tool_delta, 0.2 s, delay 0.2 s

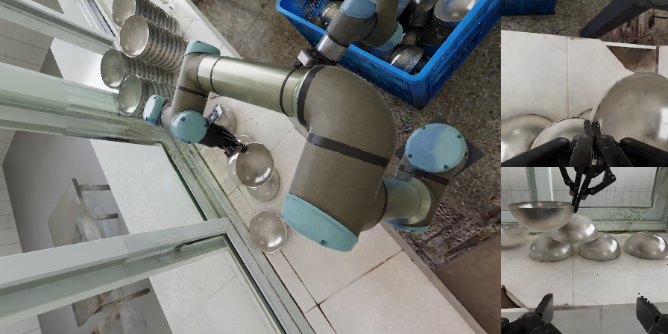R -371 801 255, -75 36 -55, -59 0 80, 88. L -524 725 101, 21 94 -25, 61 -33 -72, 3. Camera 879, -56 83 5, 83 56 0

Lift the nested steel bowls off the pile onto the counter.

R500500500 L577402531500500500498
